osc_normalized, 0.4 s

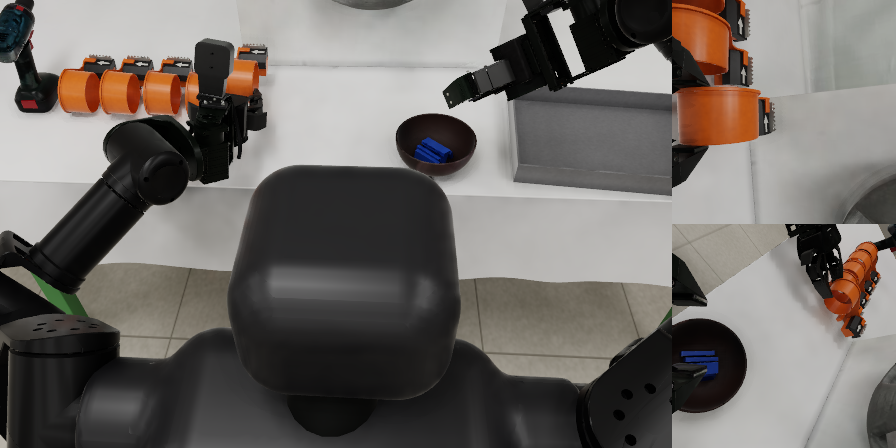R 524 -159 165, 36 64 -68, 72 -66 -23, 49. L 654 200 64, 97 0 -25, -2 -100 -8, 47. Camera -216 -22 685, 68 5 -74, 5 -100 -2

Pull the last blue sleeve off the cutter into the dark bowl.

[0.002, 0.006, 0.002, 0.000, 0.000, 0.000, 0.03, 0.000, -0.001, 0.000, 0.000, 0.000, 0.000, 0.99]
